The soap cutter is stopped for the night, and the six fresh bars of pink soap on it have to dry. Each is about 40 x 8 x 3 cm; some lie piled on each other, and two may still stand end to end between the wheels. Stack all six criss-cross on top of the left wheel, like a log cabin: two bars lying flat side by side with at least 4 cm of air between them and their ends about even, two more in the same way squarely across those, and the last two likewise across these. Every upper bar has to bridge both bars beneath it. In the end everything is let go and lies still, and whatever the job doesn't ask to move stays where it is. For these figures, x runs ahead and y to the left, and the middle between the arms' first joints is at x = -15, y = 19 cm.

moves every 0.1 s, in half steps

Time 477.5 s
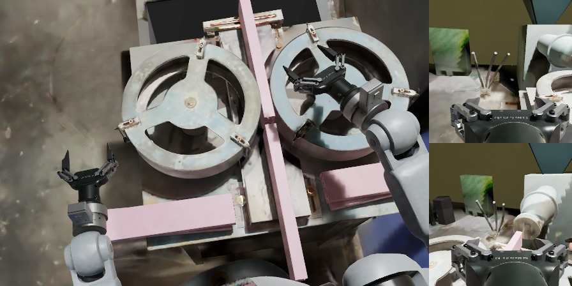C572 R546739390450525583586507550102e630743252 L414775340481522596598495521102e453766184

R511506491498496498500
R523512481497490494500
R535518474495488489500e559426481
R542520473495488489500e565412480
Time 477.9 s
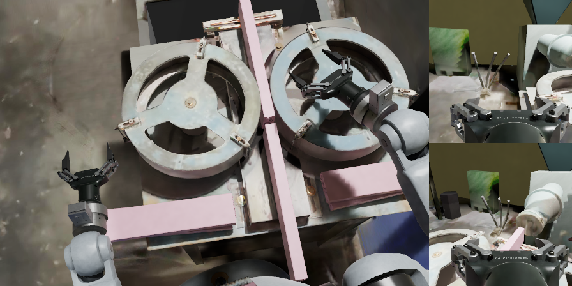C572 R550741385445528579583505556102e636736249 L414775340481522596598495521102e453766184

R547530465494482485500
R553534460494480485500
R559532461494482483500
R559530461492482483500e531436480
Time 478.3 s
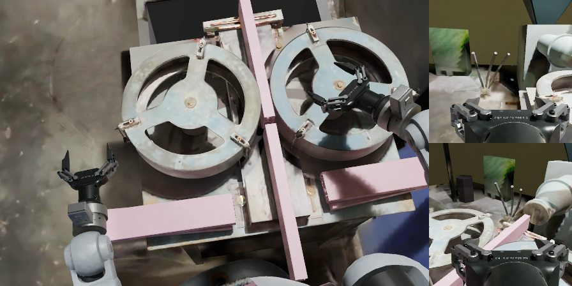C572 R559747376438537569574499567102e644724245 L414775340481522596598495521102e453766184

R557528461492480485500e528436485
R560530459492480485500
R561532459492480483500
R559528461494480483500
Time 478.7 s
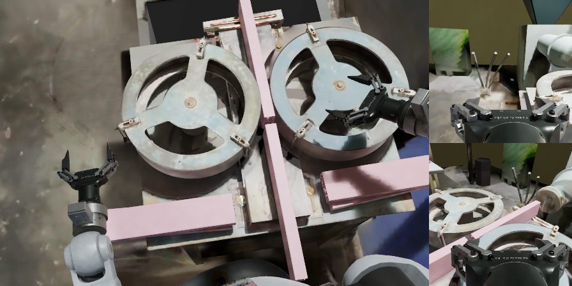C572 R570753367432548556562495579102e648714242 L414775340481522596598495521102e453766184

R557528463494478485500
R557530461492478485500
R559528461492480483500
R557526461494480483500
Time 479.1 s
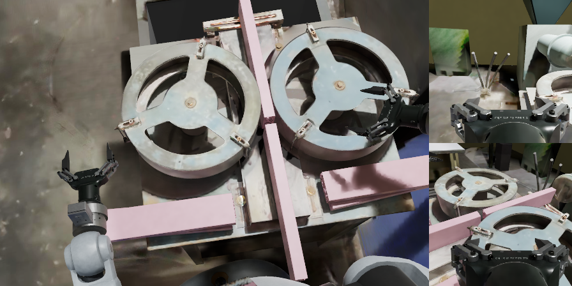C572 R580759357430558542547493588102e649709243 L414775340481522596598495521102e453766184

R557526461494480485500
R557528461492480485500
R557528461492478483500
R555526461494478483500
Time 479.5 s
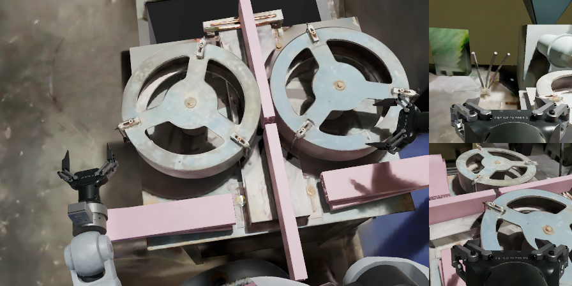C572 R592765348432567528531493595102e650705244 L414775340481522596598495521102e453766184

R555526461494480485500
R556528459492480485500e509462511
R555526461492480485500e508456513
R556528457492478485500
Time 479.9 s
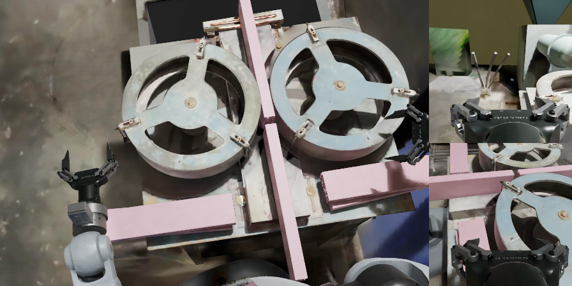C572 R603770339436575514515495599102e652699246 L414775340481522596598495521102e453766184

R556528457494478485500
R556526459494480485500
R551528462494482485500e505466511
R549532464494482487500e505460511
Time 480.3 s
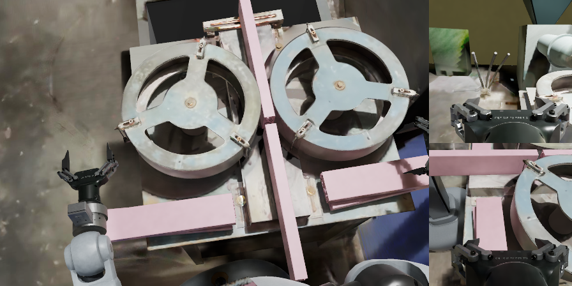C572 R614776330443582502500497600102e652695247 L414775340481522596598495521102e453766184

R540540467493486489500
R536546470495490491500
R525554477497492494500
R518554484497494496500e501474522
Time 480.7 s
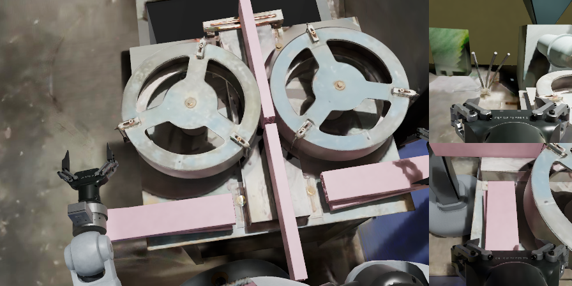C572 R620785325447585496493500600102e653692249 L414775340481522596598495521102e453766184

R509538489e501472522
R507532493
R504530497
R502528496
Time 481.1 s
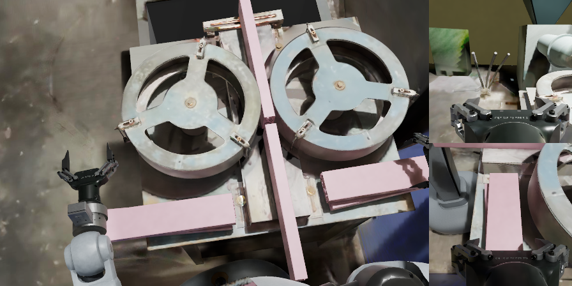C572 R621792324448585495492501600102e653688253 L414775340481522596598495521102e453766184

R502522496
R500518498
R500518498
R500518496
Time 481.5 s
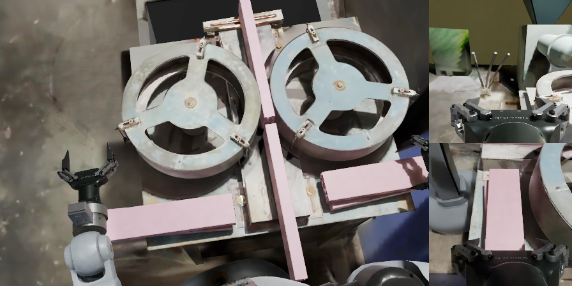C572 R621795324448585495492501600102e653688255 L414775340481522596598495521102e453766184

R502516496
R502516498
R500512498
R500506498
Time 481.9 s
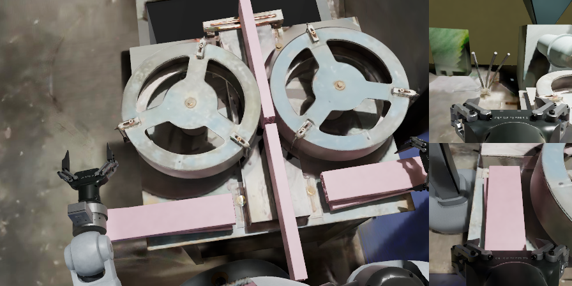C572 R621797324448585495492501600102e653688256 L414775340481522596598495521102e453766184

hold
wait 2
R500514498
R500522498
R503524494
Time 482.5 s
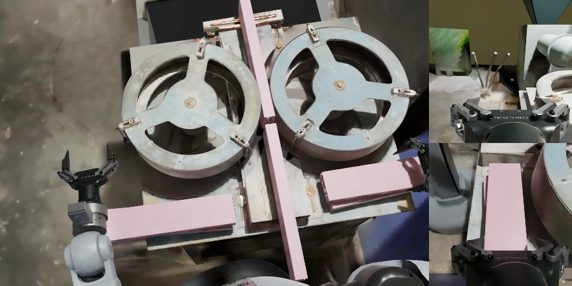C572 R621800324448585495492501600102e652687258 L414775340481522596598495521102e453766184

R502514498
R502512498
R500514500
R502516496
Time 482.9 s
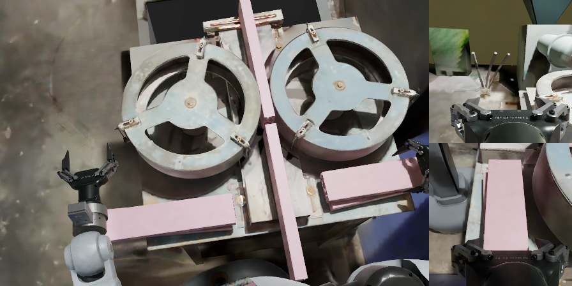C572 R622803324448585495492501600102e652687259 L414775340481522596598495521102e453766184

R502516496
R502516498
R500510498
hold
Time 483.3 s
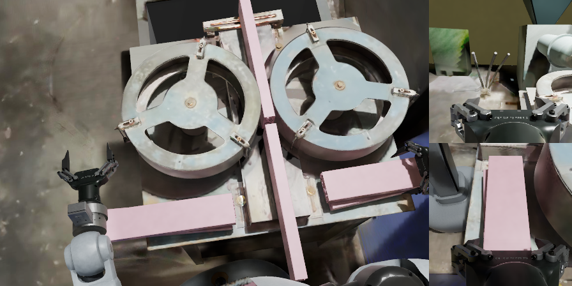C572 R622805323448585495492501600102e652687261 L414775340481522596598495521102e453766184

hold
hold
hold
R500500500498500498460 L514500504496500500500
R500500500498500498460 L525500507494498499500
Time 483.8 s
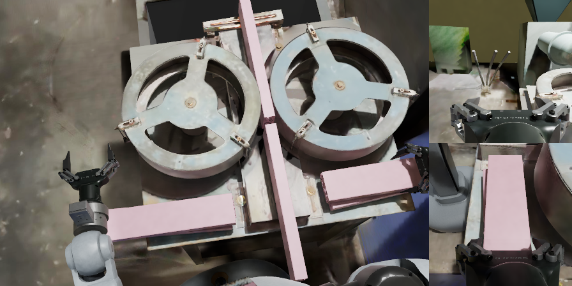C572 R622805323448585495492502600088e652687261 L415776341480524595597495522102e453767185

R500498500500498500460 L535494510492498497500e476500511
R500498500500500500460 L535496510488498497500e464500514
R500474502500500500460 L539494511484498498500
R498450502500500500460 L547494512480496496500
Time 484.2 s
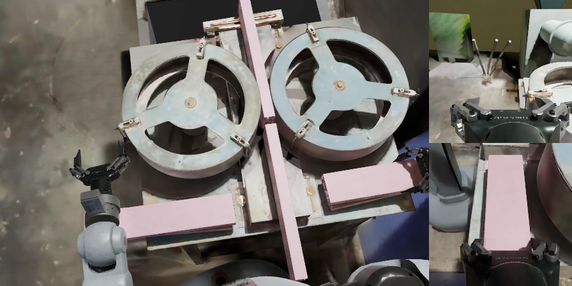C572 R623803321449586493492504600083e652687259 L422777342478535591597494525102e447767190

R492428513 L547490512481496494500e329466549
R487418521 L541492511478498499500
R490430519 L535496508482498500500
R492430515 L537494509482500498500e407462581
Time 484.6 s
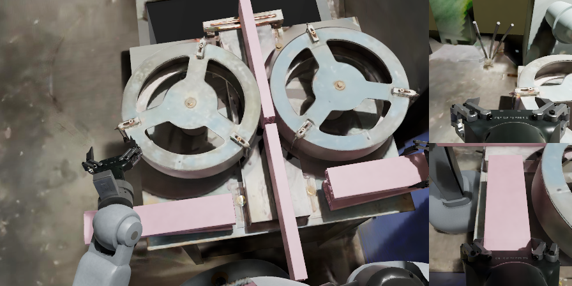C572 R622790322449586493492503600083e653688252 L430776343477549584595494529102e420760203

R490424513 L535498506476498495500e415458596
R488424517 L527490509480496500500
R473430523 L533494506478498497500
R459434525e501486504 L542502501474502495500e464464594
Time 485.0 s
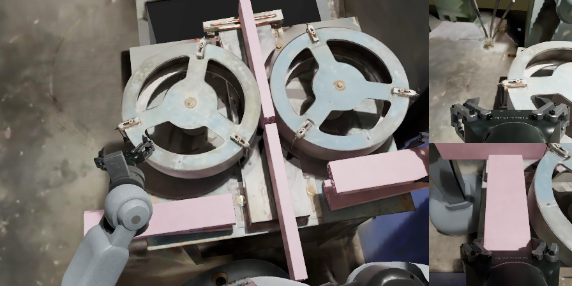C572 R619778324449586493492503600083e653689249 L438776343478564574595496532102e410754220

R465454522e501482508 L517492506486502500500e464462564
R455476523 L512496501490504501500
R442488525 L519504492486506500500
R436484528 L521498497488506499500e479472542
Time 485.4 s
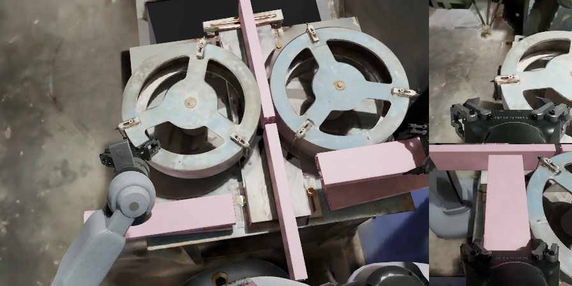C572 R611774328449586493492503600083e653687252 L442776343481571568596498529102e405749230

R436486528 L517498496490508499500e468462532
R432492532 L509498491490510501500
R425494533 L514500488492512501500
R424494529502496502490 L510500485494514501500e457452507
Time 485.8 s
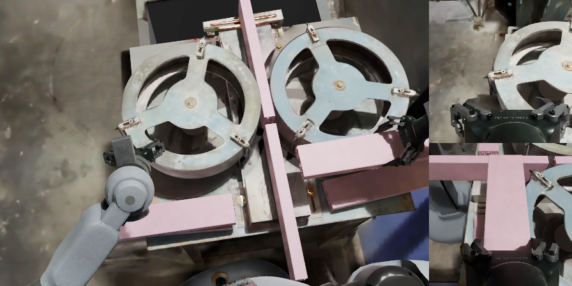C572 R598774333449586494492502600083e652687259 L445776341487576564598499522102e400743233

R426494529 L510498483494518501500e443434503
R426494531 L506496483496518501500
R426494529 L511498479498522502500
R426494529 L511500475498526500500e441416485
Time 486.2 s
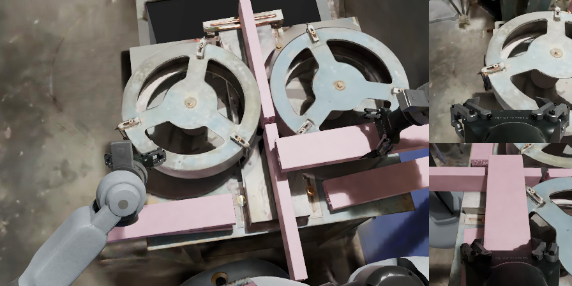C572 R585774338449586494492502600083e651686268 L447776338496577563600499507102e390730232

R426494527 L505496476500524502500e443410485
R426494527 L503498476500524502500
R426494529500496502490 L509500475498526502500
R426494529 L503500476498524502500e465414488
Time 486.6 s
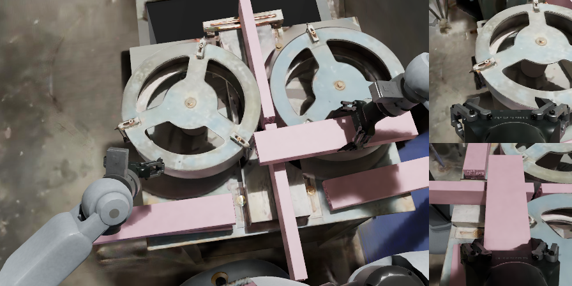C572 R571775343449586493490503599083e648685278 L449775333507578562599500489102e381714229

R428494529 L505498476500526502500e471414488
R428496529 L505500474498526502500
R428494529 L505500474498524502500
R428494529 L505500476498526502500
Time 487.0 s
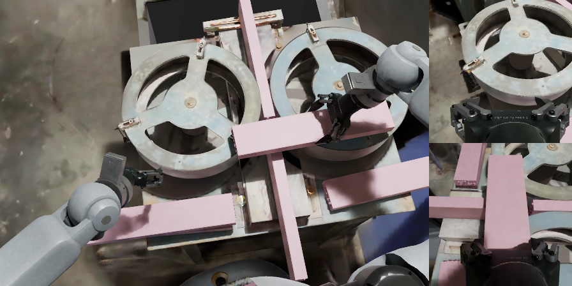C572 R558775348449586492490503599083e643684289 L450775329519578559596500470102e377699226

R428494531e467482558 L505500474498528502500e489434489
R428492531e465480558 L501500476498524502500
R429488534 L499502478498524502500
R429490536 L503502476498526502500
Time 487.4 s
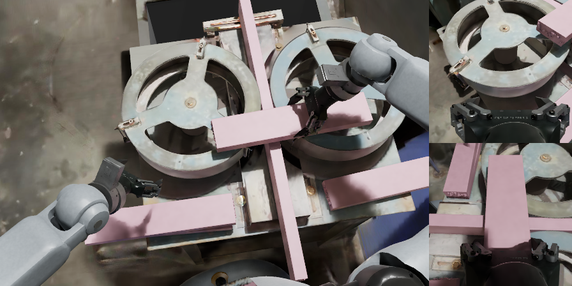C572 R544776353450586492490503599083e636682300 L452775325529579554588500452102e375689224

R430492532502498502490 L501500478498524502500
R428490531 L501500476498524500500
R423488535 L501500478500526500500
R425488535 L501502478498524500500
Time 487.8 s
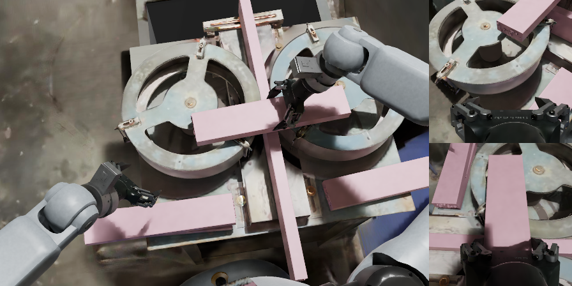C572 R531777358450586492489503599083e627682310 L454775320539580546577500436102e375685222

R425488533 L505500478498524502500e500470502
R425490535e444484547 L502500480500524502500e501466506
R425488535502498502490e442482547 L505500478500524502500
R429488536 L503502478498524500500
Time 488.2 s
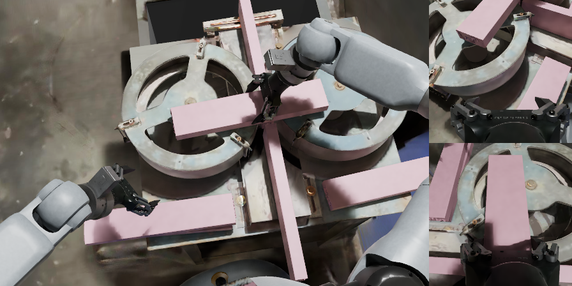C572 R518778363450586491488504599083e616680320 L455775316546580538564499423102e375680222

R427486537 L505500478498526500500
R425488533 L502500480498524502500
R423486535 L505500478498522502500e502474512
R423486537e431486534 L507500479498524500500e504472515
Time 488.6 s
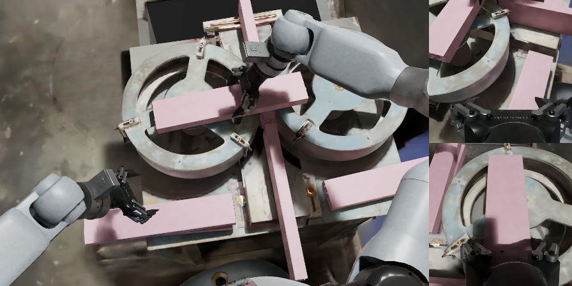C572 R505779368450586491488504599083e605681327 L457775312552581528549498413102e375677224

R423486535e430484532 L503500478500524500500
R427486535 L502502482500522502500
R427484539504498502490 L504504480498520502500
R427486537 L504504480498520500500
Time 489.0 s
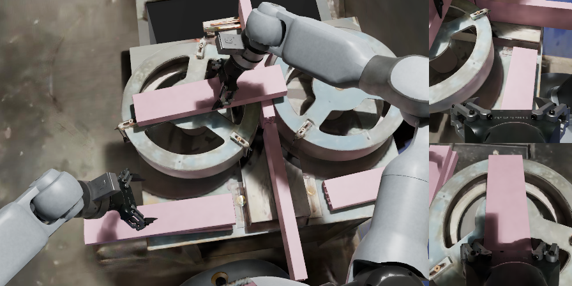C572 R492779374451587491487503599083e591680332 L459775307555581518534498406102e376675226

R421484533 L502510482500518500500
R421484535 L504516486500516502500
R423484533e420494514 L504516484498514500500e505490521
R423484535e416492510 L504522484498512500500
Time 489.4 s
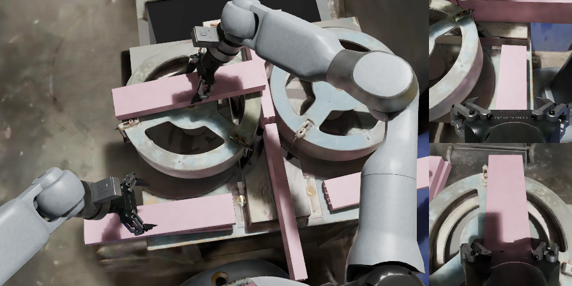C572 R477780378450586490487504599083e576682335 L460778304557581512523497403102e376674229

R427484539 L499528488500510502500
R437482537 L503524488500510500500
R440486531 L503536488498508500500
R438486529 L501546490498506502500
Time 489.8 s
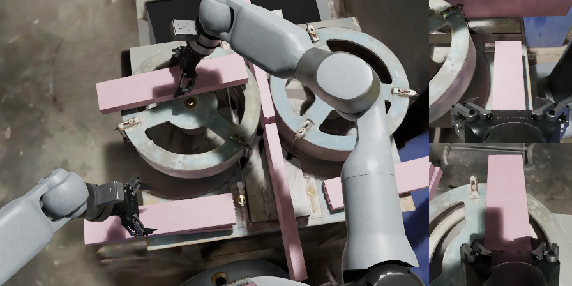C572 R466780383451587491486503599083e562684336 L461784303557581508517497401102e377675233

R455482523 L501554492
R478480513 L500548496
R495482509 L499534496
R495484509 L498528498e499520506
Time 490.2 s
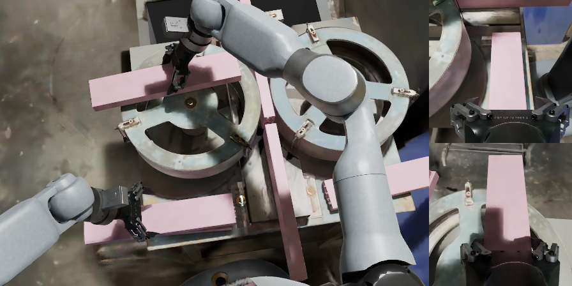C572 R463780385450586491487503599083e557685336 L461792302557582507516497401102e378677236

R493484505 L500526500e499522506
R496488503 L502524500
R496492501 L500516502
L500512502
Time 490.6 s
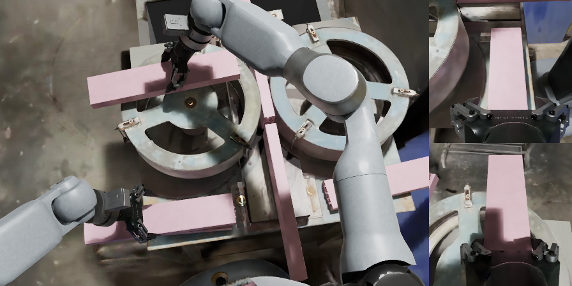C572 R462778385449586491487502599083e557685336 L461796301557582507516497401102e378680237

L500514502
L500516500
L500518498
L500516500
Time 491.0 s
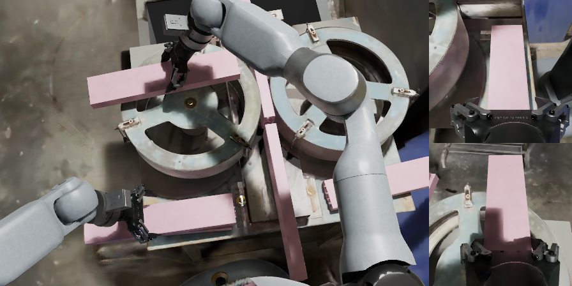C572 R462778385449586491487502599083e557685336 L462799302557582507516497401102e378681238

Re492492499 L500510500
Re492492499 L498504500
R503502504
R504504502
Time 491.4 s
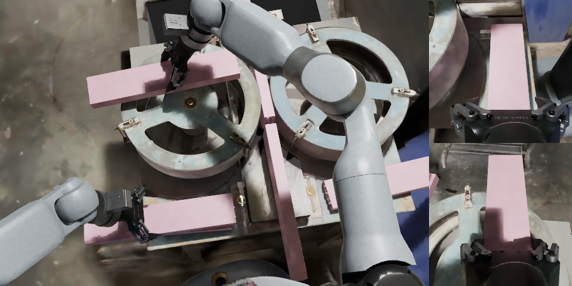C572 R462778385449586491487502599083e556684336 L462799302557582507516497401102e378682239

hold
hold
R500508498 L497504496500502500500
R498512498 L495508493
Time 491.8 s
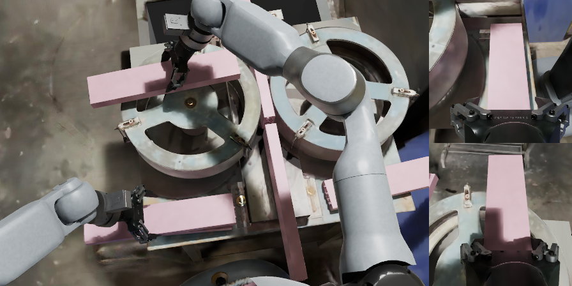C572 R462778386449586492487502599083e556684336 L461800301557582507515497401102e378682239

R499514496 L495512493
R499516494 L497514496498500500500
R499510496 L496510498
R499510496 L498510498
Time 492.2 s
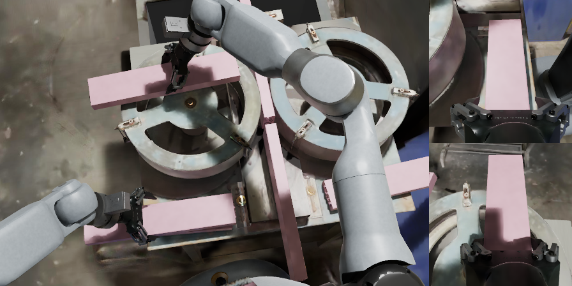C572 R462780385449586492487502599083e556685336 L460802301557582506515496401102e378682239

R499512496 L500514498
R499512496500498500490 L502514498
R499512496 L502512500
R498512498 L500512500
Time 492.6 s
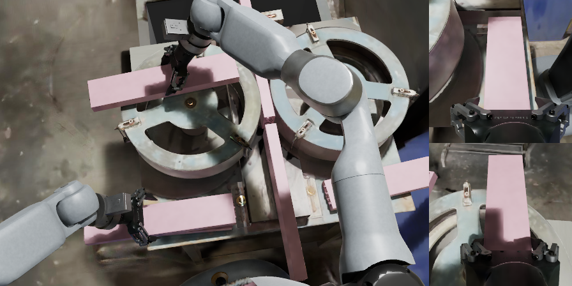C572 R462782385449586491487502599083e556686336 L461804300557582506515496401102e378683240

R500512498 L500512500
R500514498 L500512500
R500514498 L502512500
R500518496 L500510500
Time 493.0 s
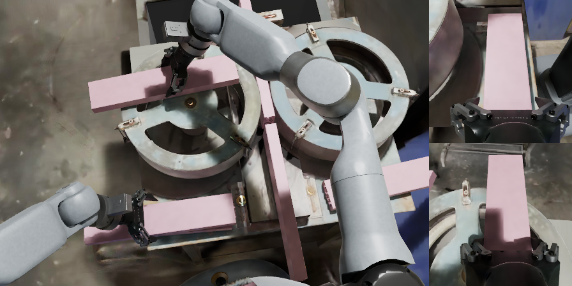C572 R462784385449586491487502599083e555687336 L461807300557582506515496401102e379684241

R500518496 L500504500
R500516498
R502520496
R504524497
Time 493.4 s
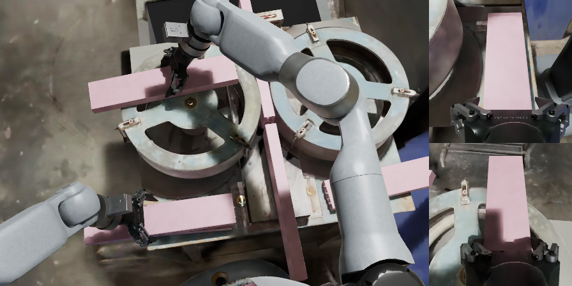C572 R461785385448585492486502599083e555688336 L461807300557582506515496401102e379685241

R505526495
R500500500500500500490
R500500500
hold
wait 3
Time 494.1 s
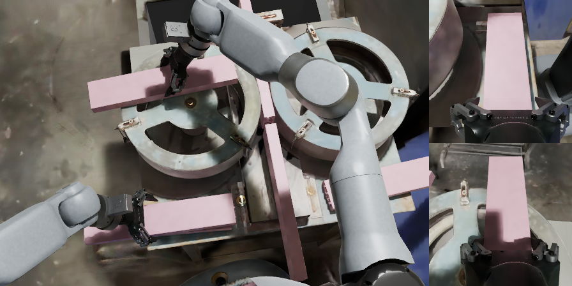C572 R461785385448585492486501599083e555688336 L461807300557582506515496401102e379685241

R500502498500500500520 L500500500500500500460
R502502498500500500520 L500500500500500500460
R500480500500500500517 L500498500500500500460
R504468497498500498506 L500498498500500500460
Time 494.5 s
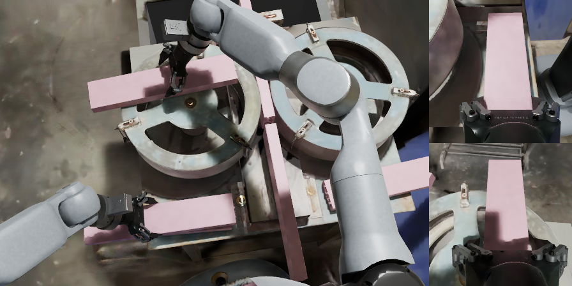C572 R460782386448585492487501599101e555686336 L461807300557582506515496401083e379684241

R506452499500498498500 L500478500500500500460
R508450501502496498500 L498458500500500500460
R518456504504492497500 L503434504
R523460507507488495500 L509420511
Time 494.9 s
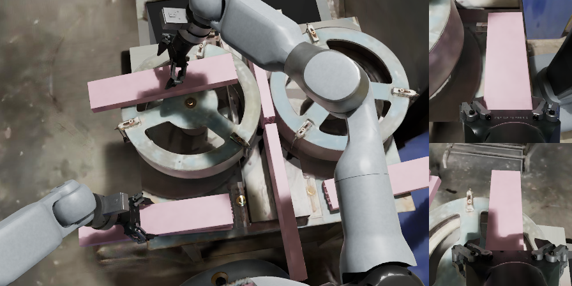C572 R462771387449585492482499598101e557680336 L459800299556583505516495401083e378681238

R531472510507484493500 L511412511
R535484510509484491500 L510412513
R531496510507488491500 L510428513e494492471
R537504509509482491500 L512430520e497496479
